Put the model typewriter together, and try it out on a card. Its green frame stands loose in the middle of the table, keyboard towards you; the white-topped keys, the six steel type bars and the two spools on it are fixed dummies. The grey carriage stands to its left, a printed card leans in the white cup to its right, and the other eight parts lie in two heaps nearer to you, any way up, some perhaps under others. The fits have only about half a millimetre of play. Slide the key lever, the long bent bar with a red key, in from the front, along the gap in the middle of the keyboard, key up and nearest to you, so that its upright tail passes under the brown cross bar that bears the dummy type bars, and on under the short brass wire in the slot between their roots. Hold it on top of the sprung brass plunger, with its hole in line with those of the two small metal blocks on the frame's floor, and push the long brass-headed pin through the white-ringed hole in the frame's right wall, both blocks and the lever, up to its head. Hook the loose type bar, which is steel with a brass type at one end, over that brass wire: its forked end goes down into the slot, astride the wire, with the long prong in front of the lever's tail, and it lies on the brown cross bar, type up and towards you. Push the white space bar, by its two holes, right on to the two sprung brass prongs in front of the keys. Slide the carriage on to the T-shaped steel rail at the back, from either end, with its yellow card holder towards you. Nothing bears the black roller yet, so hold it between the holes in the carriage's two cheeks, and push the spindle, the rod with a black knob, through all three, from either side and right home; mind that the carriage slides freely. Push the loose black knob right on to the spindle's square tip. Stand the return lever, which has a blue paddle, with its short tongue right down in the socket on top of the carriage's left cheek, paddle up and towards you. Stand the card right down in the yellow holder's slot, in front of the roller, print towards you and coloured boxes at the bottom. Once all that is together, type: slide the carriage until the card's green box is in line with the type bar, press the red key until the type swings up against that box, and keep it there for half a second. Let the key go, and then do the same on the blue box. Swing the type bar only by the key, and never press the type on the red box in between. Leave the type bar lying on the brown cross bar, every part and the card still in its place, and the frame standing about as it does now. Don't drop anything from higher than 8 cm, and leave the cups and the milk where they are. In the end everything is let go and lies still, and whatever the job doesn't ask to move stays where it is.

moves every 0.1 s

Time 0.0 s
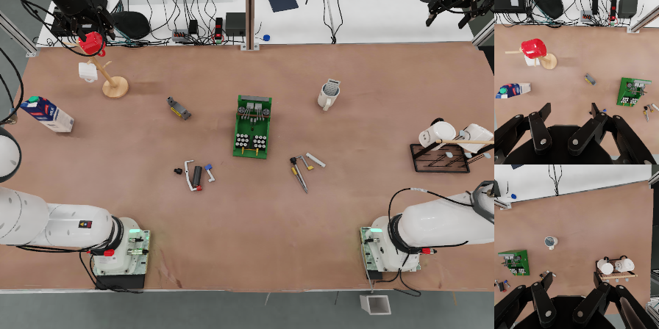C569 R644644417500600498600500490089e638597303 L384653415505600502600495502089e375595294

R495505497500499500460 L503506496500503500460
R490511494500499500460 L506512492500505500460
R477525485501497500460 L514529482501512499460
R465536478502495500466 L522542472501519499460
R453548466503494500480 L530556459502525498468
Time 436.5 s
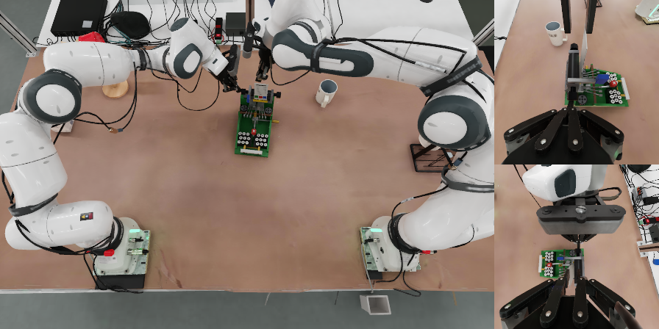C569 R508697416475597505512498599020e612617330 L490726422550587494488500401000e378632345

L479485493500492502500
L468484485500485504500
L461491470501470506500
L456499455502459508500
L464508444503452509500
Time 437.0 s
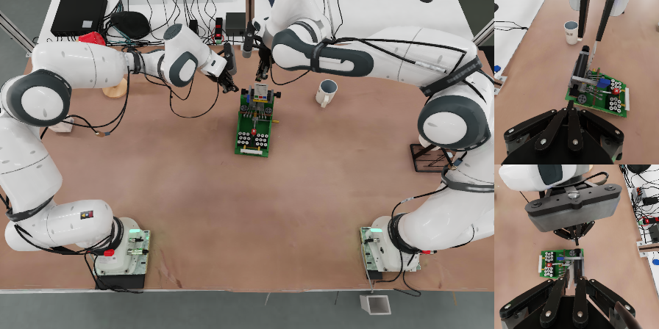C569 R508697416475597505512498599020e611617330 L487724419549587507518498402000e377623338

L467509450504461509500
L474508457505463509500
L480499469506469506500
L485500475507469504500
L490497476507469500500
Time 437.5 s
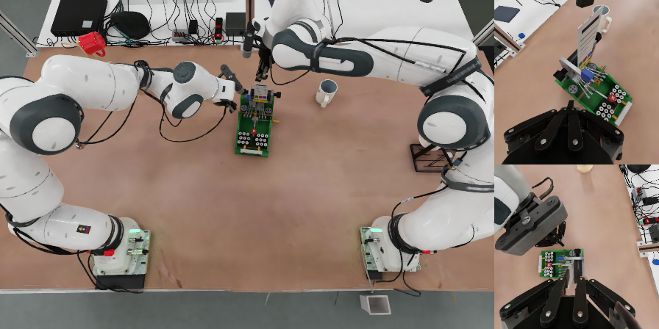C569 R508697416475597505512498599020e611617330 L485729405534589530558505419000e393609321

L492501475506470499500
L494499475506471497500
L493495480505477497500
L498496481505478496500
L501495482505477494500
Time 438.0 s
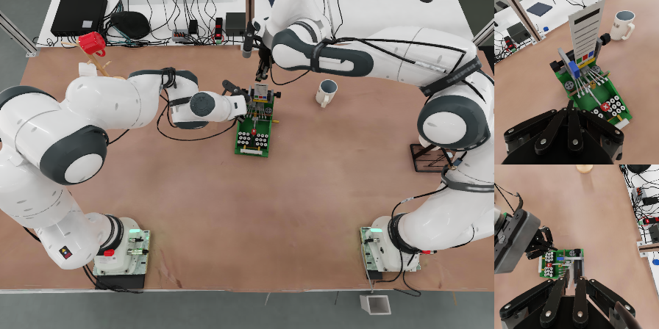C569 R508697416475597505512498599020e611617330 L489731397524586546581508442000e408607308

L506499479506472493500
L508501481506474493500e529502462
L523507480508471493500e539511461
L536512481510469492500
L537518487510473493500
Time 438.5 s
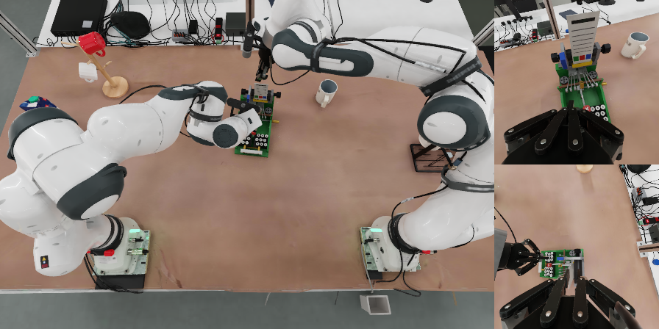C569 R508697416475597505512498599020e611617330 L497731387515580558595504470000e418608295

L534523493509479494500
L517523504506487497500
L500520514503492498500
L489511518501495499500
L485504517500496499500
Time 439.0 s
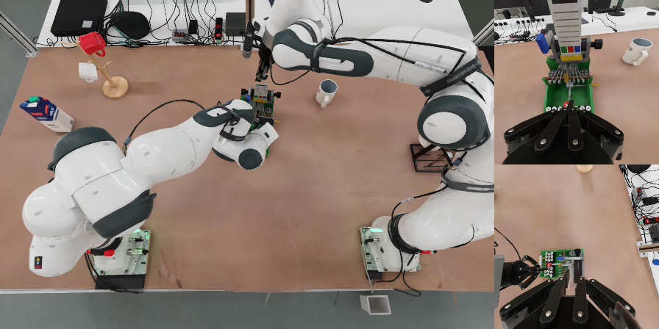C569 R508697416475597505512498599020e611617330 L509739383509574567599501486000e431617289

L487499512499497499500
L489499508
L489500506
L488501506
L488501505
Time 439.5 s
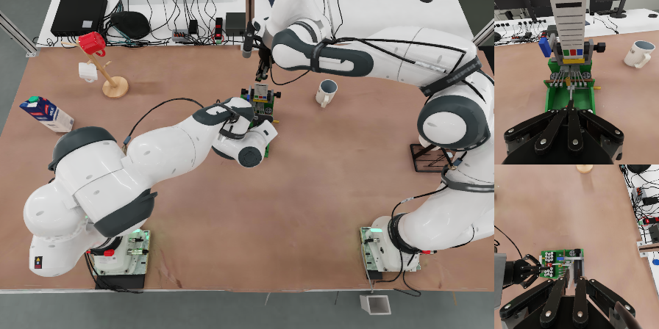C569 R508697416475597505512498599020e611617330 L508739385508574567599501487000e431617289

L490502502
L493502499
L496501496
L498499496
L499498496
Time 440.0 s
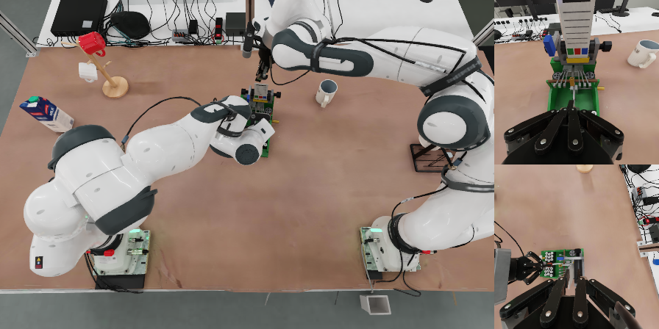C569 R508697416475597505512498599020e611617330 L506740386508574566599500488000e431617290

L500497496
L500497497
L500497497
L500498497
L499500498
hold
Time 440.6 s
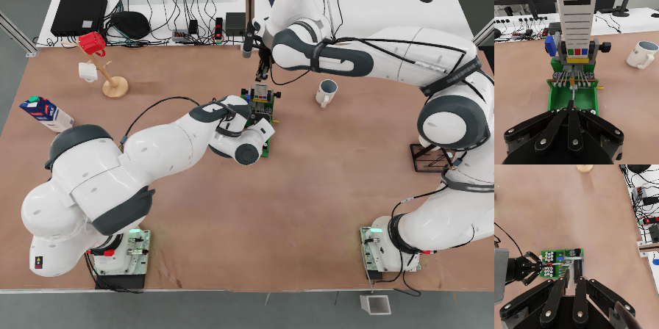C569 R508697416475597505512498599020e611617330 L506739385508575566599499488000e430617290

hold
hold
hold
hold
R505494499500500501481 L500496500
R509488499500500502481 L500492499
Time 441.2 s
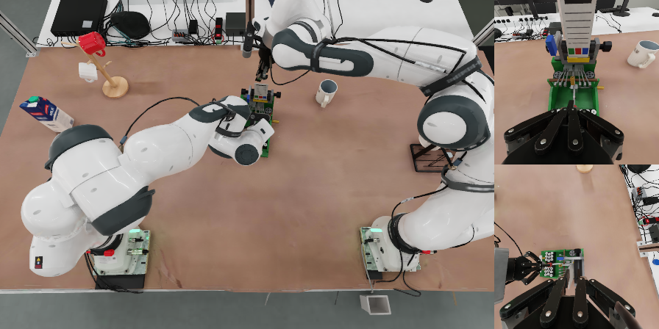C569 R508697416475597505512498599012e612617330 L505739385508575566599500489000e430616290

R523483498500500504481 L500480497
R536479497500500506500 L499470495500502501500
R553492494500500509500 L497453498498506502500
R565508491501500510500 L493441500496509503500
R574533488502501510500 L489428508493515505500
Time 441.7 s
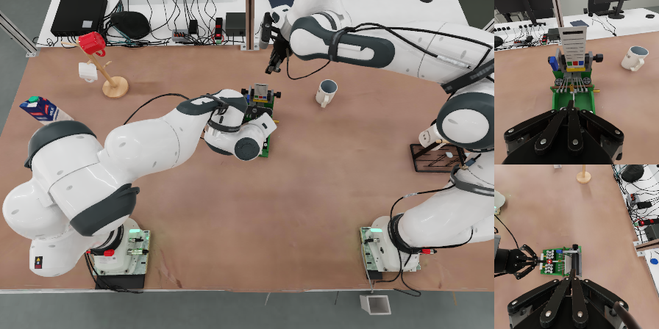C569 R520693419465594503511501599001e620612327 L506726385509576565599502483000e423610290

R578551485502501509500 L485420515491520506500
R575562483502501509500 L482431521491525507500
R555547483502502505500 L483451520493521505500
R551545485503502505500 L484467519494522505500
R533526487503502503500 L491482514495519503500
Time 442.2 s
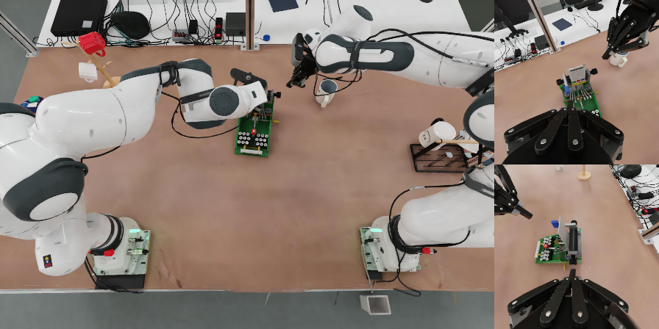C569 R539711417455589502510503599001e630607323 L500705392517583553592507460000e405601293

R530523488503502503500 L495494516495523503500
R523514490503502501500 L495500521496524502500
R525517491503502501500 L492503526496527503500
R520512492502502501500 L490504530497527502500
R517509492502502501500 L490506533497529502500
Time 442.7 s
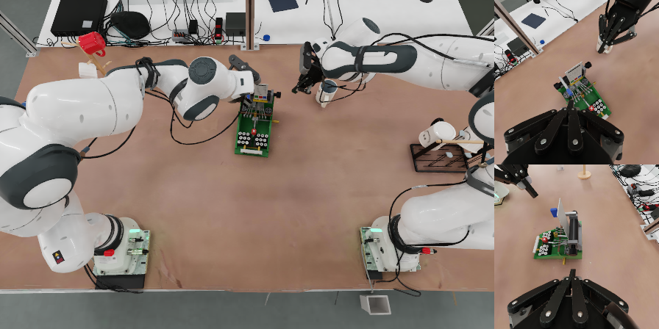C569 R546719416452588502510503599001e633607324 L496704397528589536571506430000e401600298

R513505493502502500500 L492507536499529500500
R511503494502502500500 L492510540498531500500
R509502494502502500500 L495512540498529500500
R509502495503502500500 L495519545498532499500
R509502495503502500500 L499519542499527497500
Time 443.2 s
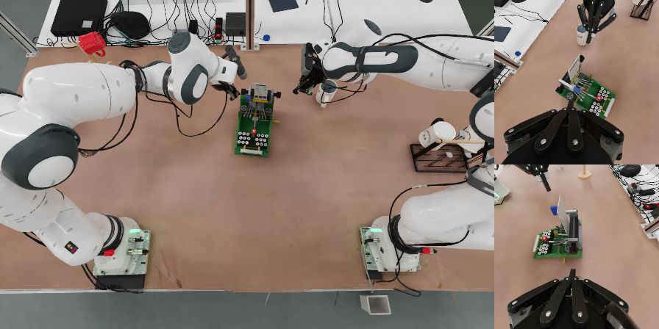C569 R547719416451587503510503599001e633607324 L489707405539590518537502407000e398603307

R509502495502502500500 L496526548498533495500
R509502494 L498523542499526495500
R509501494 L498530545499527494500
R509501494 L498538547499528493500
R508500494 L503540541499523493500
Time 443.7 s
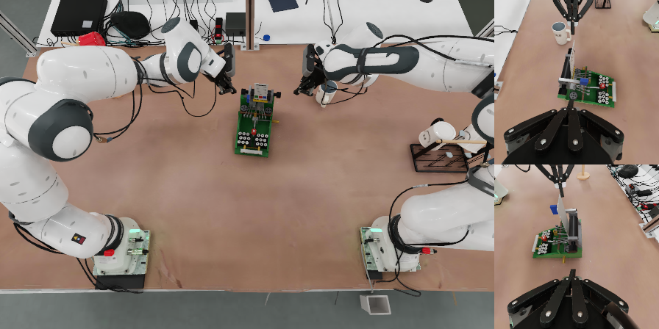C569 R548720415451587504511502599001e634606323 L485716413546589499499499400000e397610320

R505499496 L507540537500516494500
R502498498 L511531530500508495500
R500498499 L513522522500503496500e501527528
L510511518500500497500
L504505517
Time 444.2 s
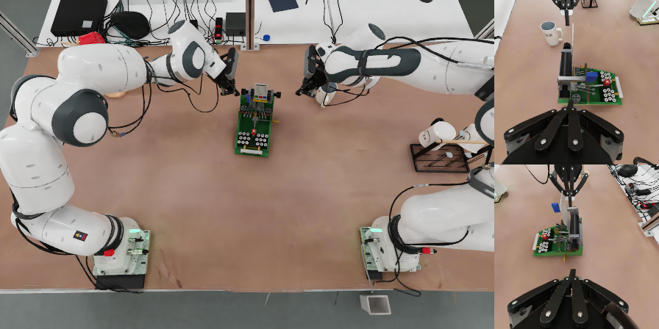C569 R550719414452587505511501599001e634605321 L489725417550586492487498401000e398618330

R498501501 L498503519
R498501501 L496504519
R498501501 L496505519
R498501501 L496506518
R498501501 L497506516
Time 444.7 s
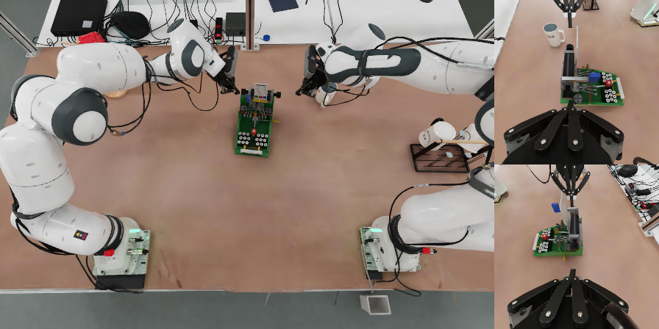C569 R550719414452587505511501599001e634605321 L488725419551586492488498401000e398619331

R498501501 L498506513
R498501501 L500505508
R498501501 L502503503
R498501501 L502500500
R498501501 L501498498
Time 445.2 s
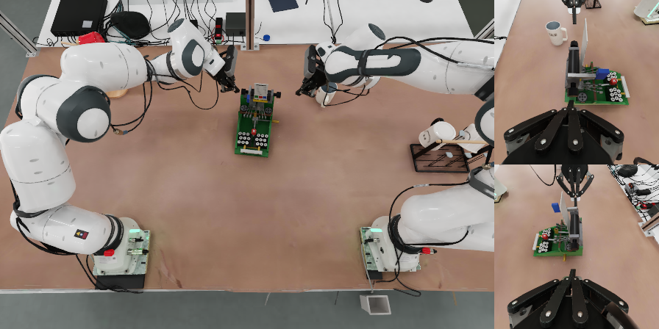C569 R550719414452587505511501599001e634605321 L488727422551586493488499401000e397622333

R498501502 L499498498
R498501502 L498498498
R499501502 L498499498
R499501502 L498499498
R499501502 L498499498
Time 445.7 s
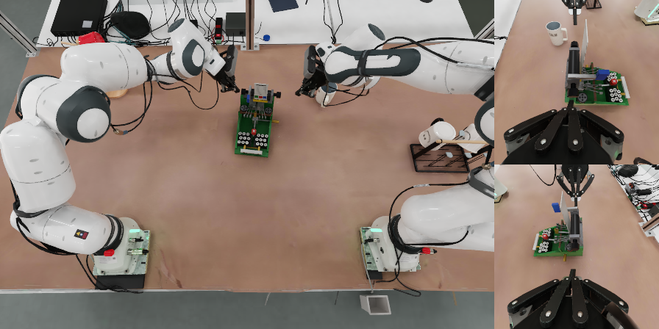C569 R549720414452587505511501599001e634605321 L489727422551586493488499401000e397622333

R499500502 L498499498
R499500502 L498498498
R500499502 L498498498
L498499498
L498499498
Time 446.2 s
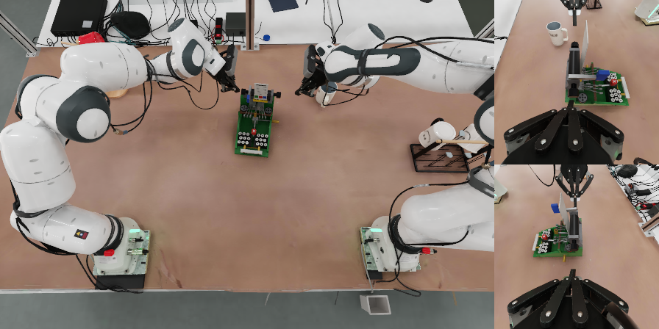C569 R549720414451587505512501599001e634606321 L489726422551586494489499401000e397621333

L498500498
L498500498
L498501498
hold
hold
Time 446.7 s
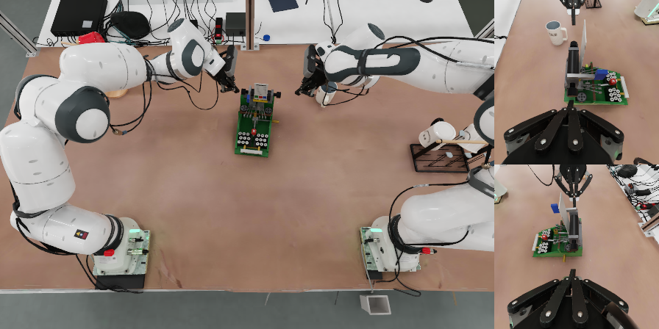C569 R549720414451587505512501599001e634606321 L488726422550586493489499401000e397621333

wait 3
L501500501
L502500500
L503499500
L504499500
L504499501
L504499501
L505499501
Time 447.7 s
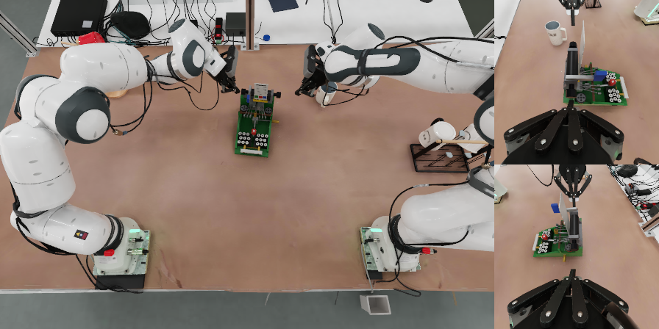C569 R549720414451587505511501599001e634606321 L489726421550586493489499401000e398621332

L505499502
L505499502
L505499502500500501500
L505499503
L505499503
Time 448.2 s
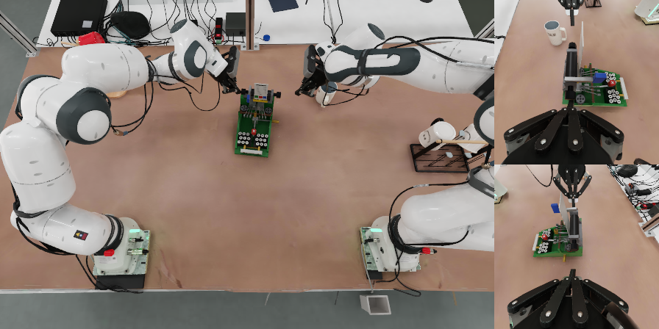C569 R549720414451587505511501599001e634606321 L490726420550587493489499401000e398621332

L505498504
L504499504
L503499504
L503499504
L503499504
L503499504
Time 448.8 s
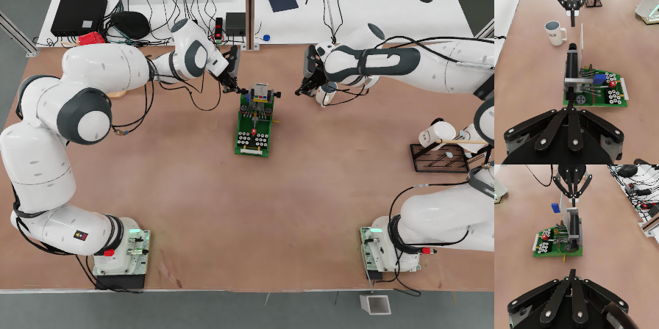C569 R549720414451587505511501599001e634606321 L490726421549587494489499401000e399621332

L503500503
L503502501
L502503501
L502504501
L502503501
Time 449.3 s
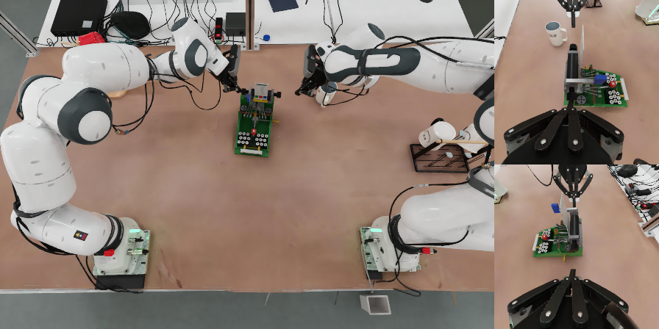C569 R549720414451587505511501599001e634606321 L491725421549587494489499401000e399621332

L502503501
L502501500
hold
hold
hold
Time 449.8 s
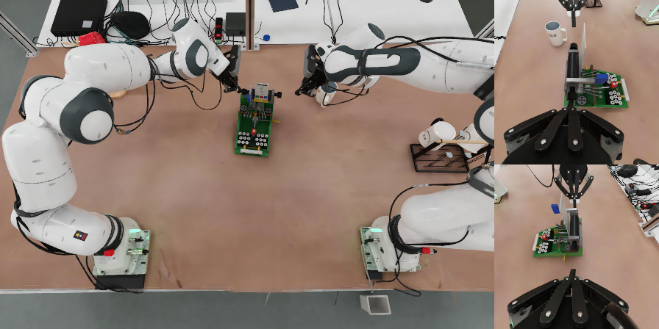C569 R549720414451587505511501599001e634606321 L491726421549587493489499401000e399622333

hold
L498497500
L497495500
L493490500
L490484500
L490473494501492502500
L490464487501485504500
L496457473502470506500
